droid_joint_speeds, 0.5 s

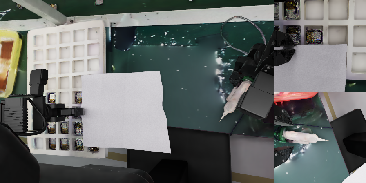R joints -4 -82 29 -123 16 -29 75, 216 -280 101, -23 11 -97, 43 90 1, 48. L joints -39 91 -89 -145 121 16 54, 135 240 52, 2 -11 -99, 7 -99 11, 9. Camera 154 -194 717, 7 32 -95, 2 -95 -32

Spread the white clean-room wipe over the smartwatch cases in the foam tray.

[0.00, 0.00, 0.00, 0.00, 0.00, 0.00, 0.00, 0.55, 0.04, 0.38, -0.04, 0.09, -0.21, 0.18, -0.45, 1.00]
